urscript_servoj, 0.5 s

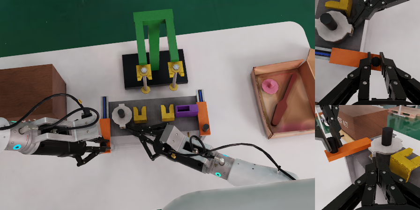R joints 58 -77 -35 25 -41 -58 -42, 492 85 135, 48 85 -23, 87 -50 -1, 0. L joints -102 49 79 -49 68 73 -9, 446 156 157, 8 -54 -84, -99 -16 1, 16. Camera 253 27 980, 34 -3 -94, -8 -100 0
servoj([1.0036, -1.3449, -0.6134, 0.4313, -0.7180, -1.0113, -0.7370]) # right
rq_move(255) # right
servoj([-1.7843, 0.8570, 1.3837, -0.8554, 1.1786, 1.2784, -0.1652]) # left
rq_move(215) # left

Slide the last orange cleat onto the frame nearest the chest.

servoj([0.9936, -1.3322, -0.6282, 0.4652, -0.7326, -0.9760, -0.7117]) # right
servoj([-1.8209, 0.9998, 1.3712, -0.5417, 1.1659, 1.3583, -0.0101]) # left
rq_move(255) # left
